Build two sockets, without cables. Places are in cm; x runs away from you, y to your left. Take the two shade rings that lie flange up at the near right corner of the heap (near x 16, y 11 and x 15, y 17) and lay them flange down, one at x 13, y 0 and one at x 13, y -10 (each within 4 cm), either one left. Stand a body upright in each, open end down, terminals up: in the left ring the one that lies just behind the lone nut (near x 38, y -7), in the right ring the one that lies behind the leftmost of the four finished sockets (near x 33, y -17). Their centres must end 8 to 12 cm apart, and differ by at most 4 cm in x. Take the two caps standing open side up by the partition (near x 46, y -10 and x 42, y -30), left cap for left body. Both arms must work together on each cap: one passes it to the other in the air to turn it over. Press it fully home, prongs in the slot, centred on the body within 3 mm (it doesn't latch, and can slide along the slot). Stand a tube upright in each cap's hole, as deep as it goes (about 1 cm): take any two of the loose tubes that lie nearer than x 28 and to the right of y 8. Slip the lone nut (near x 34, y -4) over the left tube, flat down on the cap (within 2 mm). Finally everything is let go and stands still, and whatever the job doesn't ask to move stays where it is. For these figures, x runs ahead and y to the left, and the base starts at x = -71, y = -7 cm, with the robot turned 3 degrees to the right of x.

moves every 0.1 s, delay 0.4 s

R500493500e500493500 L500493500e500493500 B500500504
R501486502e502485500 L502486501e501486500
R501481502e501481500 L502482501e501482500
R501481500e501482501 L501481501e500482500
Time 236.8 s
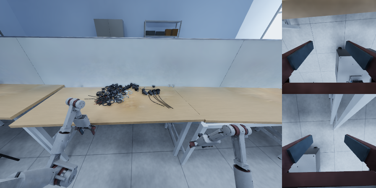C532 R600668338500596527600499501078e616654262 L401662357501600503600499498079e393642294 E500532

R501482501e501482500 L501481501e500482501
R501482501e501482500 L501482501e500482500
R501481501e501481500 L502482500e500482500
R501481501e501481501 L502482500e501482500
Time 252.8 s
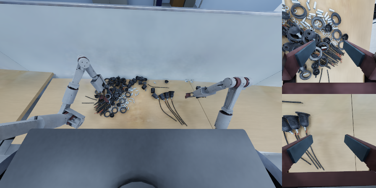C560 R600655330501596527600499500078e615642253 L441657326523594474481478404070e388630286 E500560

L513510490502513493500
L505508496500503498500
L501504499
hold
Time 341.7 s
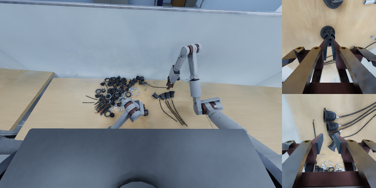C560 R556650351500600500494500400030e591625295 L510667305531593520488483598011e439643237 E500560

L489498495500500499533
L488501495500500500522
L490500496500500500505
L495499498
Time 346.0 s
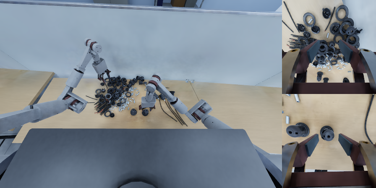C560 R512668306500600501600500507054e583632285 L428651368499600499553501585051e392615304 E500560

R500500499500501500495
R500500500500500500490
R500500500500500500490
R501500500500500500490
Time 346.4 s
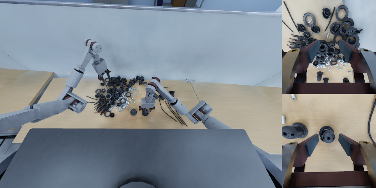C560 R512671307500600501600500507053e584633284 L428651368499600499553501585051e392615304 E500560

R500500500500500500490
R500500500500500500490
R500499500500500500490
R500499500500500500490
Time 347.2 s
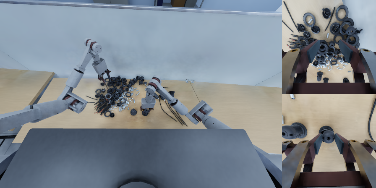C560 R512671306500600501600500507034e584633284 L428651368499600499553501585051e392615304 E500560

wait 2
R499497500
R498495501
R499497501500498500500
R501500501500497500500
R500501500
R498500500500498500500
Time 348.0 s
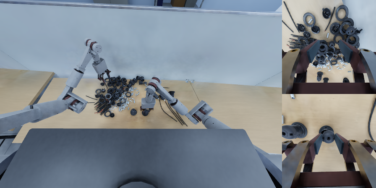C560 R512671306500600500600500507034e584633284 L428651368499600499553501585051e392615304 E500560

R497499500
R498499500
hold
hold
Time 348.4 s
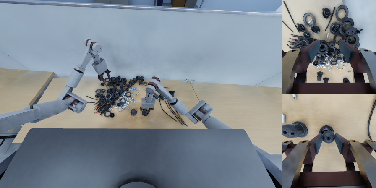C560 R512670306500600500600500510034e584633284 L428651368499600499553501585051e392615304 E500560

hold
hold
R499500500
hold
R498500500
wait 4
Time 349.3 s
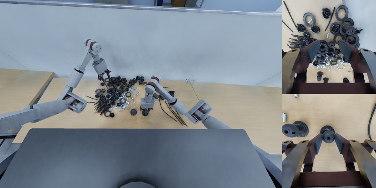C560 R511670306500600500599500511034e583633284 L428651368499600499553501585051e392615304 E500560

hold
R500500500500499500500
R501500500500498500500
R501500500500497500500
hold
R499500501
R497499500
R497499499
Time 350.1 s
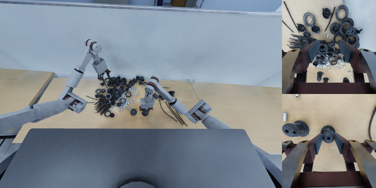C560 R511670306500600500599500512034e583633285 L428651368499600499553501585051e392615304 E500560

R499500500
hold
hold
R501500500
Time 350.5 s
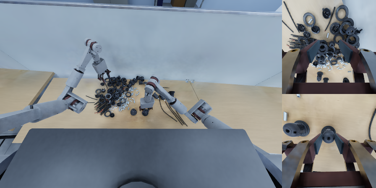C560 R510670306500600500599500514034e583632285 L428651368499600499553501585051e392615304 E500560

R502500500
hold
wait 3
R500500500500499500518
R500500500500499500518
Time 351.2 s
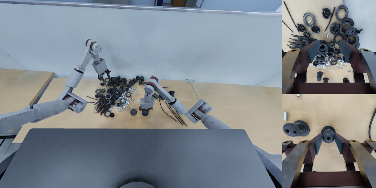C560 R510670306500600500599500514034e583632285 L428651368499600499553501585051e392615304 E500560

R500500500500500500514
hold
hold
hold
hold
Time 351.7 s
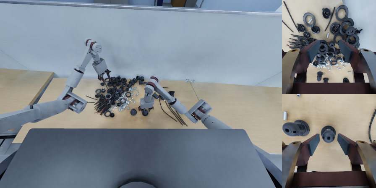C560 R510670306500600500599500514050e583632285 L428651368499600499553501585051e392615304 E500560

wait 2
R500490500
R500480500
R499479501
R499481501
R499489500
R499497500
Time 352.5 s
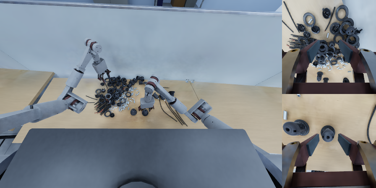C560 R511668306500600500599500515051e582632286 L428651368499600499553501585051e392615304 E500560

hold
hold
R497493503501496503500
R494486506502493506500
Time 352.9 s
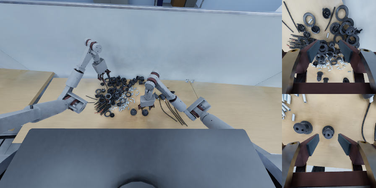C560 R511662306500600500599500515051e580630288 L428651368499600499553501585051e392615304 E500560

R486492515508482513491
R477501523513472520491
R475510529519467523485
R473517531524465524491
R475521529528467522495
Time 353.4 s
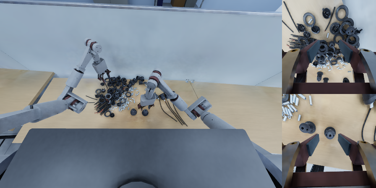C560 R507659308492600503597507525050e584630289 L428651368499600499553501585051e392615304 E500560

R476522529530469520500e556510462
R482522522525478514500e534508469
R486522516518487510500
R490515507509493505500
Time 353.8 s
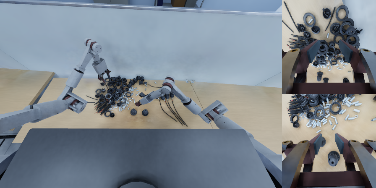C560 R493661322451585520564519574035e606633283 L428651368499600499553501585051e392615304 E500560

R497512503
R498504501e494505493
Re496504493
hold
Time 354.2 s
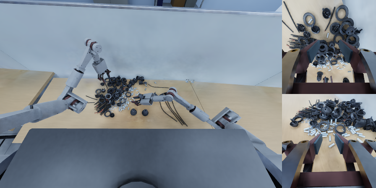C560 R484669330429564527536500593034e620635273 L428651368499600499553501585051e392615304 E500560

hold
hold
R498504501501500500492
R496508502501500500492
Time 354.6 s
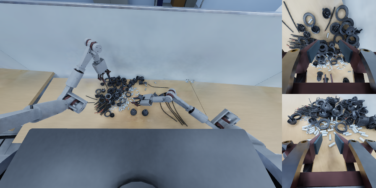C560 R484671330428564527535500594034e619637271 L428651368499600499553501585051e392615304 E500560

R494510504500499500488
R493512505500499500493
R494512504e488506493
R494510504e487507491
R495508502
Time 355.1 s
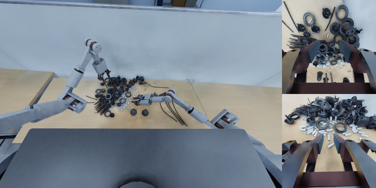C560 R483673332428564528536500593026e618637270 L428651368499600499553501585051e392615304 E500560

R496506502
R498504501
R499502500
hold
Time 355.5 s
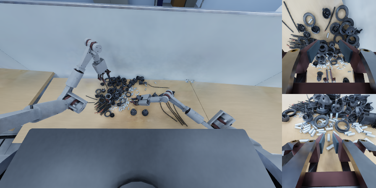C560 R480678333428564527535499594021e614639269 L428651368499600499553501585051e392615304 E500560

Re496502496
Re496502496
hold
hold
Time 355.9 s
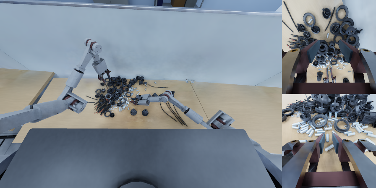C560 R480679334428564527535499594021e613639269 L428651368499600499553501585051e392615304 E500560

hold
R500502500
R499502500
R500502499500500500480
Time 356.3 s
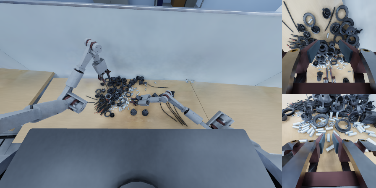C560 R479679334428564527535499594021e613639268 L428651368499600499553501585051e392615304 E500560

R500501500500500500480
R500500500500500499489
R500499500500500499495
R500499500500500500495
R500500500500500500495
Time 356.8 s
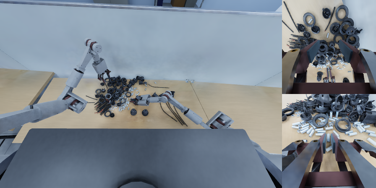C560 R479679334428563527535500594009e613640268 L428651368499600499553501585051e392615304 E500560

hold
hold
hold
hold
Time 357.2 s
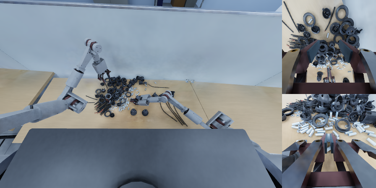C560 R479679334428564527535499594007e612640268 L428651368499600499553501585051e392615304 E500560

R501492499498501500495
R502484498497501499495
R510478491487508495495
R518474485477514492495
R524470479470522488495
R530472474465530484495
R529470472467534481495e444492522
R530471471470535478495e440488521
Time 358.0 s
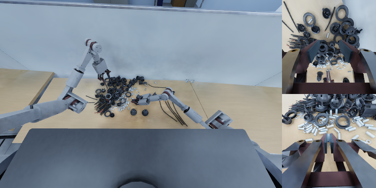C560 R483674330435572522543512589007e609639271 L428651368499600499553501585051e392615304 E500560

R527472471475536477495
R528474472478536475495
R520484478485527480495
R513493485491518485494
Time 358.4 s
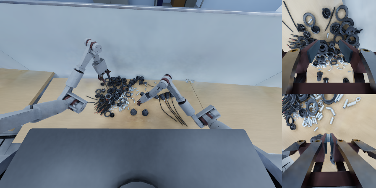C560 R498664318465594503584530546007e591636280 L428651368499600499553501585051e392615304 E500560

R508501491496509492494
R500504497499502498494
R500503499
hold
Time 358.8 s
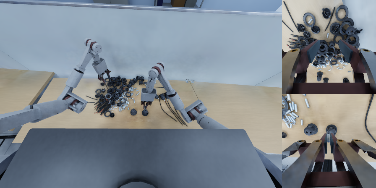C560 R509656308495599486600505496007e573630285 L428651368499600499553501585051e392615304 E500560

hold
hold
R500504501
R500508501
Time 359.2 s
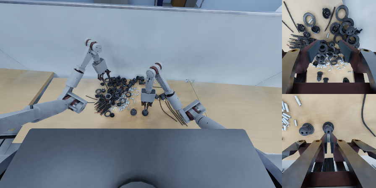C560 R511657306498599483600500490007e571630285 L428651368499600499553501585051e392615304 E500560

R500510501
R501510500
R501508499
R500506499
R500503499
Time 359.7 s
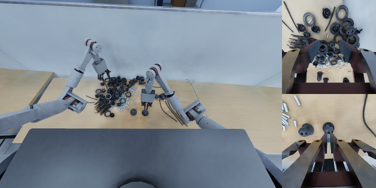C560 R510659307498599483600500490007e571631284 L428651368499600499553501585051e392615304 E500560

Re504499503
Re504499503
hold
hold
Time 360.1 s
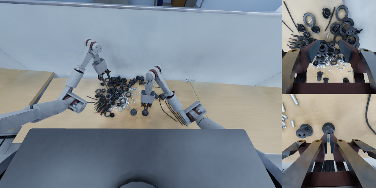C560 R510662307498599483600500490007e572632283 L428651368499600499553501585051e392615304 E500560

hold
R500501502500500500509
R500501504
R500502502
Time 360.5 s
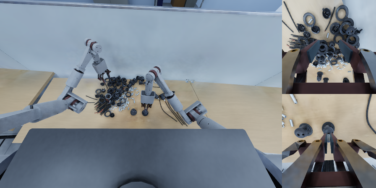C560 R510662306498599483600500491007e573632283 L428651368499600499553501585051e392615304 E500560

R500503499
R501503498
R501503499
R500501500496500501500
R499499501492500501500
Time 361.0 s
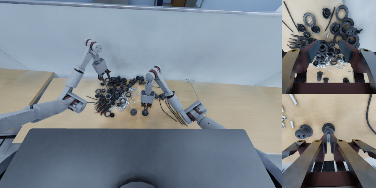C560 R510663307498599483600500490007e574631284 L428651368499600499553501585051e392615304 E500560

R499499503490501501500e499492511
R499499503490501501500e500492512
R500499503490500501500
R500500502490500501500
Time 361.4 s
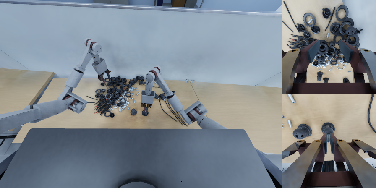C560 R511664307498598479600500491007e574631284 L428651368499600499553501585051e392615304 E500560

R500501502489500501500
R500501502489500501500
R500501503489500501500
R499502504488500501500
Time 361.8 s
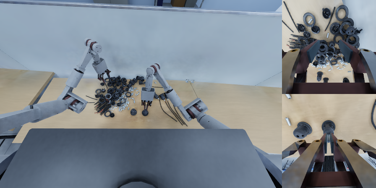C560 R510664307496593465600500490007e573629288 L428651368499600499553501585051e392615304 E500560

R499502503489500501500
R500502502491500501500
R500501502495500500500
hold
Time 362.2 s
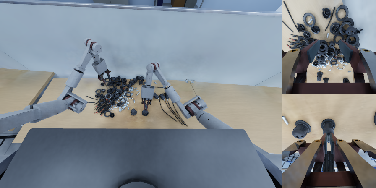C560 R511665308495586449600500491007e571626291 L428651368499600499553501585051e392615304 E500560

hold
hold
hold
R500499500500500500523
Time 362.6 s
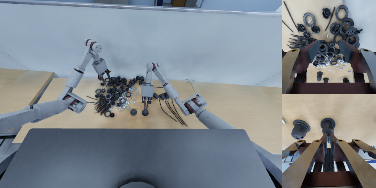C560 R511666309495580440600499491007e570623294 L428651368499600499553501585051e392615304 E500560

R500499500500500500523
R500500500500500500517
hold
hold
hold
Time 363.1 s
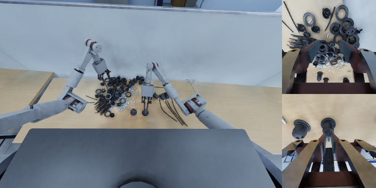C560 R511666309495580440600499491020e569623294 L428651368499600499553501585051e392615304 E500560

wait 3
R500494503
R501487506
R500486507
R500488507
R500494504
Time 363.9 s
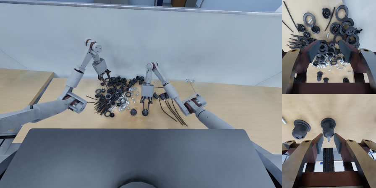C560 R511665309495580440600500491029e569622294 L428651368499600499553501585051e392615304 E500560

R500498501
hold
hold
L508502496499514496500
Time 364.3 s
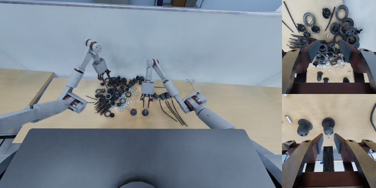C560 R511661312495580441600500491029e569620296 L428651368499600499553501585051e392615304 E500560

L515505492497527493500
L519509488498538489493
L524511486499545486493
L524510485501547485491
L525511484503547483495
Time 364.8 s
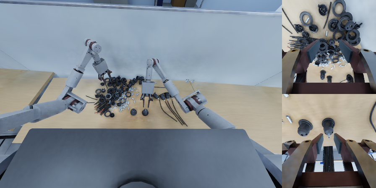C560 R511660312495580441600500491029e569620297 L431651367504600498566499575051e391615304 E500560

L525511484505546482492e491506492
L524512484507545481494e495507492
L526511484510544479495
L526511484512544478500
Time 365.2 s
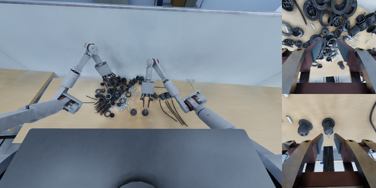C560 R511660312495580441600500491029e569620297 L442655362521597490597480516043e385615303 E500560

L525512484514543478500
L525511485515541477500
L526512484517539475500
L526511484519538474500
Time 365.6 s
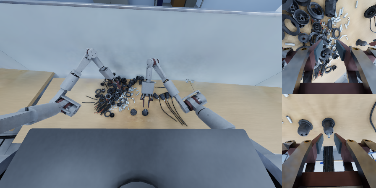C560 R511660312495580441600500491029e569620297 L454660355540590481573457447036e381617300 E500560

L525512483521535474500
L525512485522532474500e511514487
L521512487517524480500e513513489
L519511489512516485500
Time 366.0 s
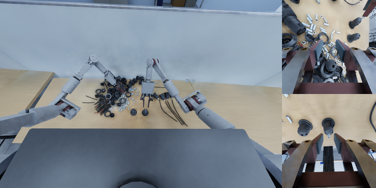C560 R511660312495580441600500491029e569620297 L465664348555578472508461408035e380620296 E500560

L511509493506508492500
L505507496
L502503499
hold
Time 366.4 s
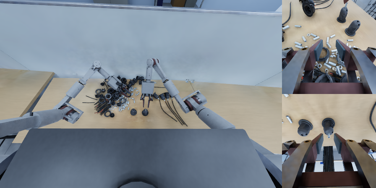C560 R511660312495580441600500491029e569620297 L475669342566567466459495409035e383625292 E500560

hold
hold
L503503500501501500491
L506506501501501500491
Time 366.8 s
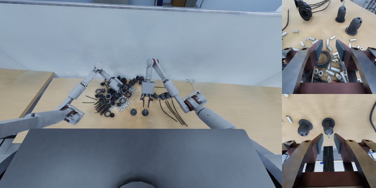C560 R511660312495580441600500491029e569620297 L477671341568564465455499411035e385626291 E500560

L508508500500501500488
L510511499500502500493
L509512497
L508511496
L506508497
L504506498
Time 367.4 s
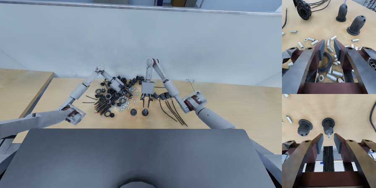C560 R511660312495580441600500491029e569620297 L480674341568564464454499411023e387626291 E500560

L502504499
L502503499
hold
hold
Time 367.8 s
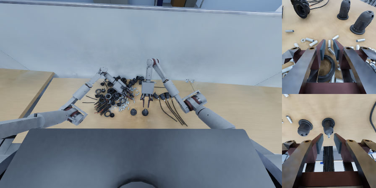C560 R511660312495580441600500491029e569620297 L483678340568564464453500412021e389627291 E500560

hold
hold
L498499501
L495498502
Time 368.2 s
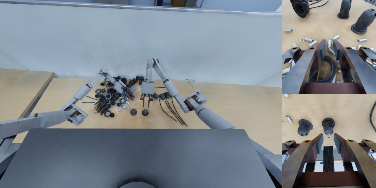C560 R511660312495580441600500491029e569620297 L483679340568564464453500412021e390627291 E500560

L496498501
L498500499
L500500499500500500480
L500499500500500500480
L500500500500500500489
L500500500500500500495
L500500500500500500495
